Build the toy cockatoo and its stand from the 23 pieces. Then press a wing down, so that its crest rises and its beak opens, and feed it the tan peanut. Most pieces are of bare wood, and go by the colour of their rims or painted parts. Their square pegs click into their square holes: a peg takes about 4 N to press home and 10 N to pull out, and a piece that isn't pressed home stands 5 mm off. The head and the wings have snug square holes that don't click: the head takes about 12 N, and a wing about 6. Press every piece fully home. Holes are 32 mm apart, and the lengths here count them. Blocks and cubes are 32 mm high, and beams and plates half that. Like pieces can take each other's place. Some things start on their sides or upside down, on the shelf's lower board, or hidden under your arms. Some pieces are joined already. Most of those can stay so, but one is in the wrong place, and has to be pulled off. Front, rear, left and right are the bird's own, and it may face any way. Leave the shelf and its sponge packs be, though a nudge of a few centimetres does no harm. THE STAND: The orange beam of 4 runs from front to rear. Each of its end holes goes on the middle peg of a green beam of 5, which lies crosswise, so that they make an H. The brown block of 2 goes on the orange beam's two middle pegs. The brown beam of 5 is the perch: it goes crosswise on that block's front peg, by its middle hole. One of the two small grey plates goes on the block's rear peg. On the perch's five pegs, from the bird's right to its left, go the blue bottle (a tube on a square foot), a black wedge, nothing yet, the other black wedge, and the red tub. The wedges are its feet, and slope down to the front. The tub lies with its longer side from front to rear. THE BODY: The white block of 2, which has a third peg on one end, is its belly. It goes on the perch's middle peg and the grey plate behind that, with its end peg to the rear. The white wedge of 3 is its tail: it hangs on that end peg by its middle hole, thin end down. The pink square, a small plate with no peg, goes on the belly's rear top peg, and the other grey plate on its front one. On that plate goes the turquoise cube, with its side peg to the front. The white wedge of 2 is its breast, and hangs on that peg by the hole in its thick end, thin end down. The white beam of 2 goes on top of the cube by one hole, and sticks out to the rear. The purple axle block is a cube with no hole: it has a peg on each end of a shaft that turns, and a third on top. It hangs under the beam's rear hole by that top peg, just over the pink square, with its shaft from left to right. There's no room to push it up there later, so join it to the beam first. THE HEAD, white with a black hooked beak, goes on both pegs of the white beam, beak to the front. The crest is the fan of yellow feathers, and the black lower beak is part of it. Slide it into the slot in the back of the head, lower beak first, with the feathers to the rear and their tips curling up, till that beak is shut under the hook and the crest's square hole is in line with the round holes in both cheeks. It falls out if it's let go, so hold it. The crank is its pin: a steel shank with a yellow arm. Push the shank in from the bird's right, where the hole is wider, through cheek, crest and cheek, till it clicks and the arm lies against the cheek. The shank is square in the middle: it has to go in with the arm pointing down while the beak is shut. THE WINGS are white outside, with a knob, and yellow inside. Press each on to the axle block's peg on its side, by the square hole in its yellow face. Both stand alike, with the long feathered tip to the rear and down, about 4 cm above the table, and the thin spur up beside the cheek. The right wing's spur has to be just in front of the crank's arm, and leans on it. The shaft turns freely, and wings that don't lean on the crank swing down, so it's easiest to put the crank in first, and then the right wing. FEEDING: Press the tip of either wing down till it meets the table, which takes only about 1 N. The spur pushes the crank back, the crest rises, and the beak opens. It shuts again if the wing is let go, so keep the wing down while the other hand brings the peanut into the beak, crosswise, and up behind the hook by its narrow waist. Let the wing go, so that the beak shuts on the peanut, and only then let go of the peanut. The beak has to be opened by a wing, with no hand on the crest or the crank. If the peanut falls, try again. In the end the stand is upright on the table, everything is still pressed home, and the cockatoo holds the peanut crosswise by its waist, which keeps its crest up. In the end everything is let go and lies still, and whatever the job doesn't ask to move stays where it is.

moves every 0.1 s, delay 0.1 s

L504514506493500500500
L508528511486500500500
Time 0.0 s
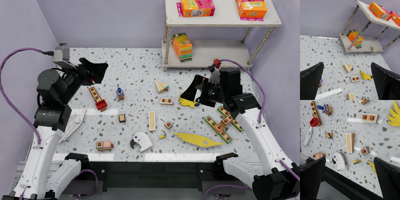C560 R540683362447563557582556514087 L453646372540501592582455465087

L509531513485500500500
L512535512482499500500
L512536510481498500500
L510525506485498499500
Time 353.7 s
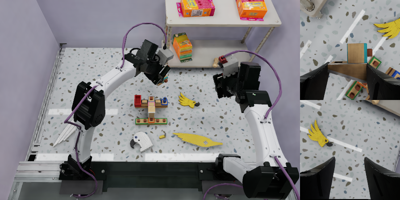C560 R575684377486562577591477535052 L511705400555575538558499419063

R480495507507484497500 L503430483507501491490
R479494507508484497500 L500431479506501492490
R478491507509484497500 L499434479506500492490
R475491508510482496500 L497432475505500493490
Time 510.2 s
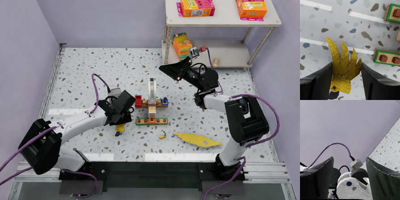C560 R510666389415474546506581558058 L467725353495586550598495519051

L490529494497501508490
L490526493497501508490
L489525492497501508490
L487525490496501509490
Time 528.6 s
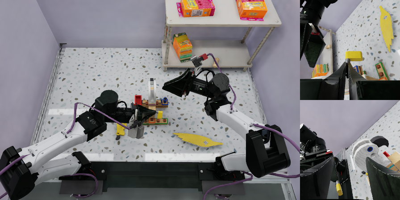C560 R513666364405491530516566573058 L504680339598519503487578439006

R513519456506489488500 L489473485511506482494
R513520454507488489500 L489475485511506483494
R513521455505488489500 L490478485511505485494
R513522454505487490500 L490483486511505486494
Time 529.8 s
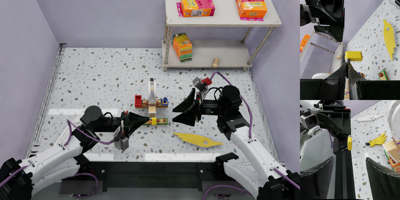C560 R520673336400505507509546588058 L497682332600498497500585447006

R492510492498497499500 L499488499505501495494
R492509496 L499488499505501496494
R491508498 L499489499504501496494
R492506500 L499489499504500496494
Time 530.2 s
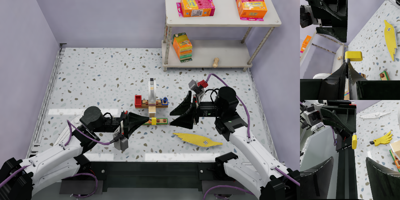C560 R518674333400506503505547588058 L497681332600497497501586448006

R493505500 L499489499504500496494
R495504501 L499490499504500497494
R496504501 L499489499504500497494
R497504500 L499489499504500497494
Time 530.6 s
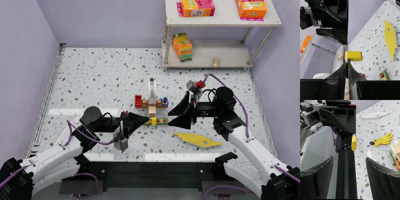C560 R516675333400506503505546588058 L497681332600497497501586448006

R498504500 L499489499504500497494
R498503499 L499489499504500497494
R498503499 L499489499504500497494
R498503499 L499489499504500497494
R498503498 L499490499504500497494
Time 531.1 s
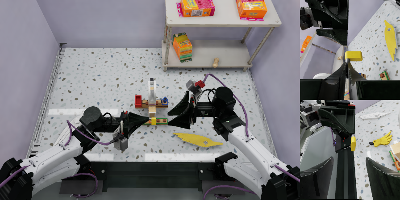C560 R516675334400506503506546588058 L497681332600497497501586449006

R498504498 L500492500503500497494
R498504498 L500494500502500498494
R498503499 L500496500
R498503499
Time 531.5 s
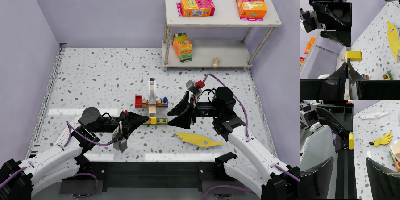C560 R516675334400506503506546588058 L497679332600495496503587451006

R498503499
R498504499
R498503498
R498503499
R499503499
R499503499
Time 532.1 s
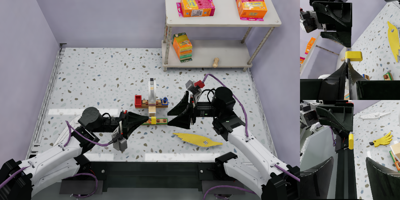C560 R515675334400506503506546588058 L497679332600495496503587451006

R499503499
R499503499
R499503499
R499503499
R499503499
R500502499
hold
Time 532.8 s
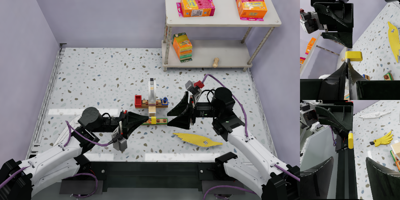C560 R515675333400506503506547588058 L497679332600494496503587451006

hold
hold
R495500501500500499474
R489500501500500499474
R482500501500500500481
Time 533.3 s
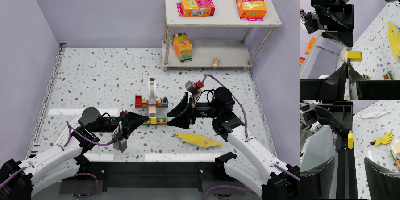C560 R515676333400507503506548588043 L497679332600494496503587451006

R479498503
R483495505
R486493506502503501500
R488491506503503502500
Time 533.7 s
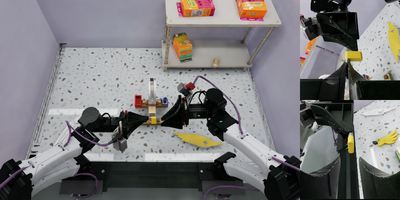C560 R509678332400508501505550586033 L497679332600494496503587451006

R488490505503502502500
R488489505503501502500
R489489506503501502500
R489487506504501502500
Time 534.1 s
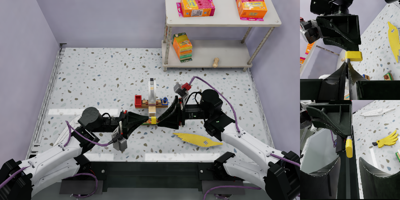C560 R506680332400509502506551586033 L497679332600494496503587451006

R489485506504501503500
R490483505505501503500
R493484505504501503500
R495484505504501503500
